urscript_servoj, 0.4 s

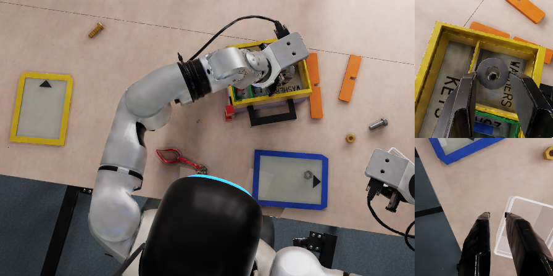R joints -65 -105 74 1 34 1 69, 215 -287 99, 3 26 -97, 99 -16 -1, 15. L joints -90 24 -68 32 -83 52 7, 379 -51 94, 43 -47 -77, -74 -68 0, 29. Camera 56 7 920, 17 6 -98, 30 -95 0
servoj([-1.1364, -1.8240, 1.2946, 0.0175, 0.5904, 0.0241, 1.2041]) # right
rq_move(209) # right
servoj([-1.5645, 0.4106, -1.1836, 0.5577, -1.4525, 0.9071, 0.1241]) # left
rq_move(164) # left

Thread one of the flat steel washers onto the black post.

rq_move(208) # right
servoj([-1.5187, 0.3843, -1.2124, 0.5800, -1.4176, 0.8481, 0.1100]) # left
rq_move(255) # left
